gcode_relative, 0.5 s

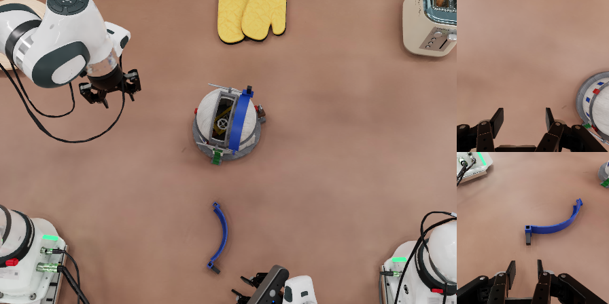R -83 -53 57, 35 62 -71, 83 -56 -8, 36. L 345 287 223, 2 1 -100, 35 -93 0, 65. Camera -143 -27 1090, 38 3 -92, 6 -100 0

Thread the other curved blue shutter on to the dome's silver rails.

T1 G91 G1 X21.7 Y36.2 Z-12.7 A-0.6 B-0.1 C0.4 S36.3
T2 G91 G1 X0.0 Y0.0 Z0.0 A0.0 B0.0 C0.0 S64.6
